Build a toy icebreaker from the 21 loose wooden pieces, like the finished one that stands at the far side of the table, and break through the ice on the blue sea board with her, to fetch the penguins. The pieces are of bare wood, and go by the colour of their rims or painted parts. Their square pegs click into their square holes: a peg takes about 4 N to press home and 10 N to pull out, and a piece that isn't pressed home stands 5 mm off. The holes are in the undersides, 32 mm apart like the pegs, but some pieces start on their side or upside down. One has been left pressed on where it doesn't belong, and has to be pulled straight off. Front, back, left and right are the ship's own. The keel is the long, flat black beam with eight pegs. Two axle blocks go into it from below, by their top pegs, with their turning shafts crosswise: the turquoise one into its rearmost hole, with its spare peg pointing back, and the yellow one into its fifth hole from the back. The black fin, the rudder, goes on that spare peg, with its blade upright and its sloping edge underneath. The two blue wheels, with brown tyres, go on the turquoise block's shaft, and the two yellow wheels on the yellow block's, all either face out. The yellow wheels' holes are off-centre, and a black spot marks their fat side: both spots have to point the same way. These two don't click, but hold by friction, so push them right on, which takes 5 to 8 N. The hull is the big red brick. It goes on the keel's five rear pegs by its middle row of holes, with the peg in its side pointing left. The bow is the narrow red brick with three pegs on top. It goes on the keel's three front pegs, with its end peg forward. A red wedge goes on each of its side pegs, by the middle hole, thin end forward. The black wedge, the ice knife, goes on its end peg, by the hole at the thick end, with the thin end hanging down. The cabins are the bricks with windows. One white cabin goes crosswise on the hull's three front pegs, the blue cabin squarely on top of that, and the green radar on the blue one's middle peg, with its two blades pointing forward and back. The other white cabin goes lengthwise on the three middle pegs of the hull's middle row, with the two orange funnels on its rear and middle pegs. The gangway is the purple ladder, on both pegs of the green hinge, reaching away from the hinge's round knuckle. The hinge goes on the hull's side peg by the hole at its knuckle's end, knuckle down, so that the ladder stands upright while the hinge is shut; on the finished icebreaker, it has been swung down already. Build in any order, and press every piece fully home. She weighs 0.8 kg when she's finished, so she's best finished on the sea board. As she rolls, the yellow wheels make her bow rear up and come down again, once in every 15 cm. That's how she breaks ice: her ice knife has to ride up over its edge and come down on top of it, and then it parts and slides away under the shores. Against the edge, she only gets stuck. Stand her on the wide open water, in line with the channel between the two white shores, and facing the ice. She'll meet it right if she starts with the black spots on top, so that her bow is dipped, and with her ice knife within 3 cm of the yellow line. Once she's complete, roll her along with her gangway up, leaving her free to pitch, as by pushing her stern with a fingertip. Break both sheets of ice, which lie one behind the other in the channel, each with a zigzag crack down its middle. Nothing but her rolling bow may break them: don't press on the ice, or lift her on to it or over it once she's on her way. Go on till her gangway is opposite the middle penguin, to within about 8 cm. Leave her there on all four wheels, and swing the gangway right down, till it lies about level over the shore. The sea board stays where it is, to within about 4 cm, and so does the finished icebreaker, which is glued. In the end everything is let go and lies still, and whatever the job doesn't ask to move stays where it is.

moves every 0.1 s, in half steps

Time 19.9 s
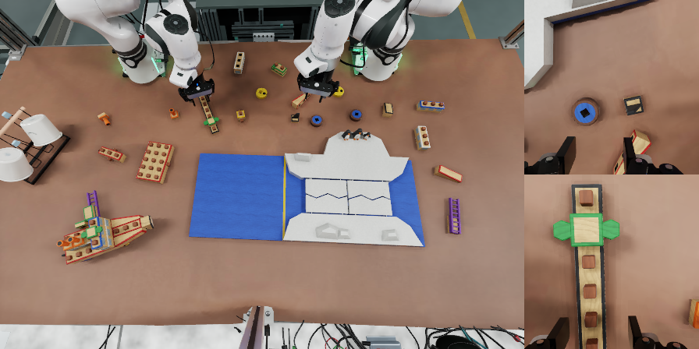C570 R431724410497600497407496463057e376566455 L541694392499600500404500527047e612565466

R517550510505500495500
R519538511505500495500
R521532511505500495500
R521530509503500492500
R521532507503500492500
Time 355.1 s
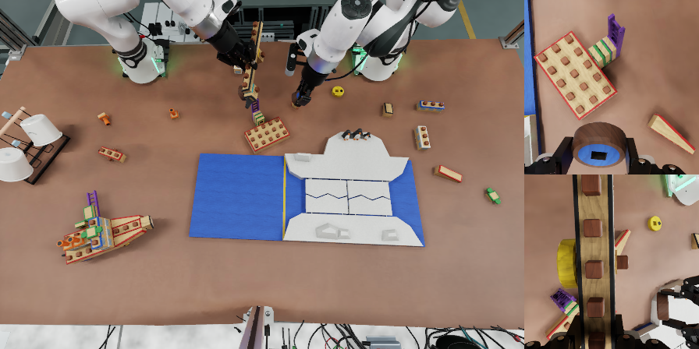C570 R487665401550587504586452482032e368566471 L523683386472596506518499598051e619564453

L359400465499514550490
L374418465498512542490
L403444469498510530490
L425462470499508522490
L449476475500506516490
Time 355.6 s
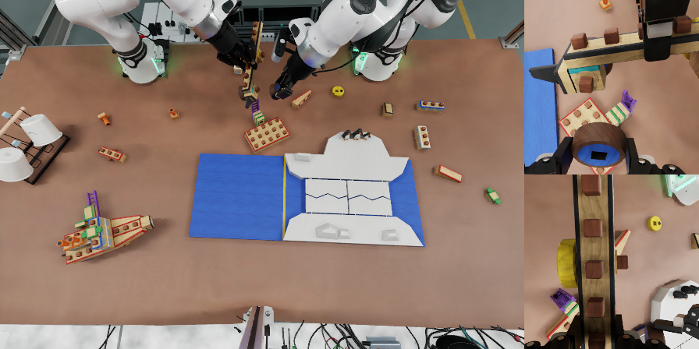C570 R487665401550587504586452482032e368566471 L506670383453588507522504598051e618565452

L466484479499506510490
L478488483499504508490
L482488485499504506490
L484488486499504506490
L484488486499504506490
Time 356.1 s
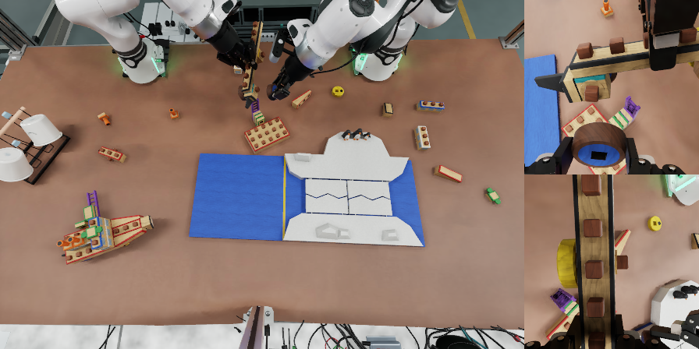C570 R487665401550587504586452482032e368566471 L504670382452587507523504597051e616565451

L485490488499504506490
L489494492
L494498497
hold
hold
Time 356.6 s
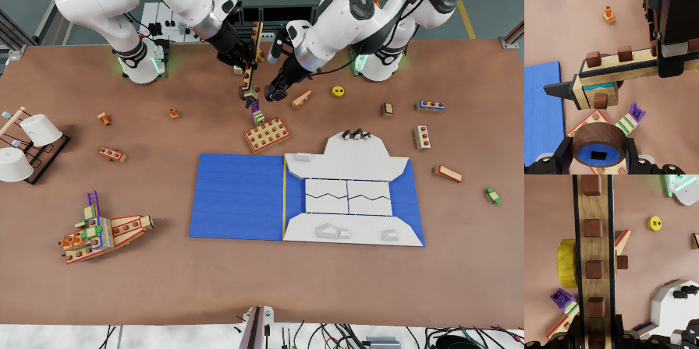C570 R487665401550587504586452482032e368566471 L502669380449586508524506597051e615565450

hold
L504500503
L504500503
L504500503
L504500503
L504500503
L504500503
L504500503
L497492504506496499490
L489484505511494495490
L477474507517490494490
L465466505521486493490
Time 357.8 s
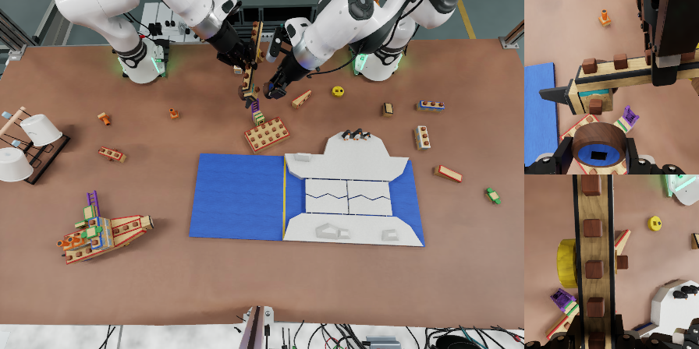C570 R487665401550587504586452482032e368566471 L500666382450586512523500597051e615565449

L464478499515488492490
L466496496509490491490
L477508493505494493490
L485512494501496492490
L488510496501496494490
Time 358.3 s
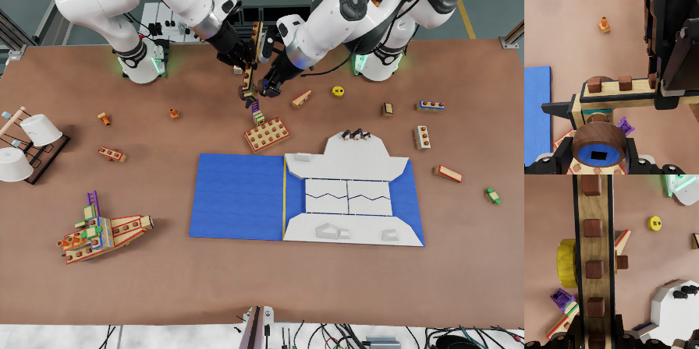C570 R487665401550587504586452482032e368566471 L496665383450586515520494598051e612565448

L490504497501496494490
L492502499501496496490
L492500499501496496490
L494502499
L498504498
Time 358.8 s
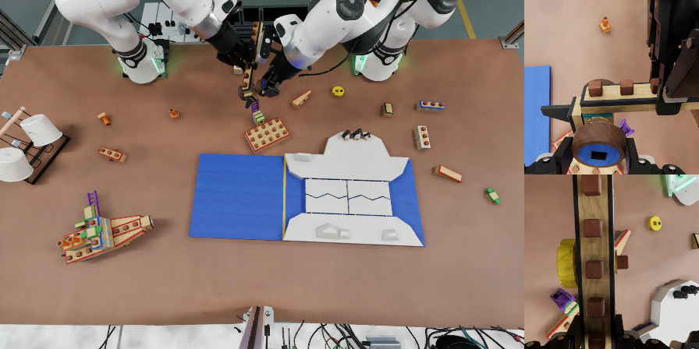C570 R487665401550587504586452482032e368566471 L495665383451586515518493598051e611566448

L501504496
L503502496
L503500496
L503500496
hold
hold
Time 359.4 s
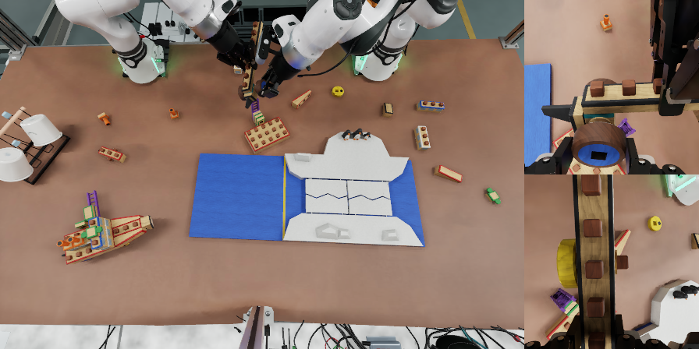C570 R487665401550587504586452482032e368566471 L495665382452586515518493598051e610566447

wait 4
L498502502
L496504501
L494504501
L492506501
L490506501
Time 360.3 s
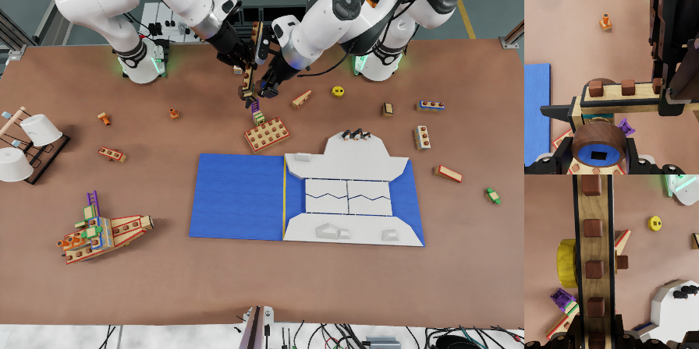C570 R487665401550587504586452482032e368566471 L495665383452587515518493598051e610566447

L488508500
L486508498
L484508500
L484506500
R504496501 L486506500
